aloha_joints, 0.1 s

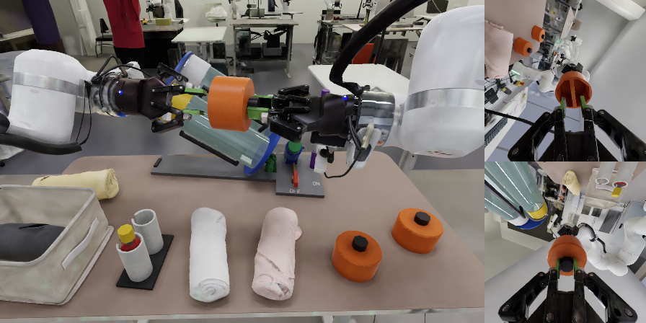R joints 30 -38 -3 -154 111 128 42, 370 -63 369, 26 97 1, -94 25 -25, 30. L joints -10 -8 -1 -129 -88 86 1, 402 48 367, -27 -96 0, 50 -14 85, 34. Camera -94 -39 568, 82 1 -57, 0 -100 -2
[-0.178, -0.135, -0.009, -2.249, -1.531, 1.500, 0.020, 0.40, 0.522, -0.657, -0.055, -2.684, 1.935, 2.234, 0.726, 0.35]

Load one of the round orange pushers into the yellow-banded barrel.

[-0.190, -0.150, -0.023, -2.261, -1.551, 1.534, 0.013, 0.40, 0.522, -0.657, -0.055, -2.684, 1.935, 2.234, 0.726, 0.00]
